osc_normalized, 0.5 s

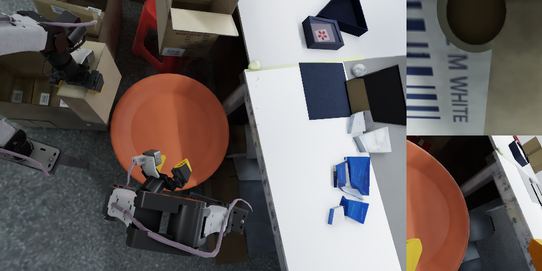R 114 -114 45, 88 -31 -35, 4 -69 73, 94. L 239 233 21, -13 -25 -96, 16 -96 23, 85. Camera 36 -60 810, 24 -15 -96, 31 -93 22

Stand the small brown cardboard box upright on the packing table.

[-0.102, 0.137, -0.198, -0.108, -0.087, 0.050, -1.00, -0.003, -0.378, -0.029, -0.200, 0.063, -0.092, -0.65]
